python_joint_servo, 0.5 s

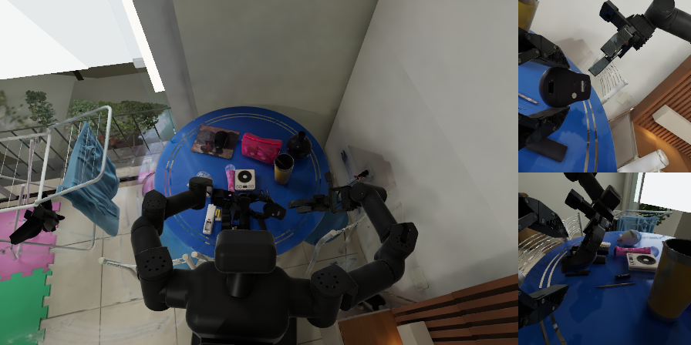R joints -62 -59 72 -77 -108 66 28, 421 -170 128, -3 85 -53, 16 -52 -84, 81. L joints -63 30 -99 -64 4 -44 -11, 421 -75 92, 0 -94 -34, -64 26 -72, 66. Camera -129 -42 1389, 49 2 -87, 9 -100 2
right.servo_j([-1.082, -1.027, 1.260, -1.340, -1.879, 1.148, 0.497])
right.gripper.move(0.081)
left.servo_j([-1.098, 0.525, -1.733, -1.115, 0.069, -0.765, -0.200])
left.gripper.move(0.066)

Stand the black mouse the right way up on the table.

right.servo_j([-1.029, -0.864, 1.279, -1.092, -1.440, 1.008, 1.238])
right.gripper.move(0.082)
left.servo_j([-1.106, 0.463, -1.644, -0.937, -0.515, -0.962, 0.327])
left.gripper.move(0.052)
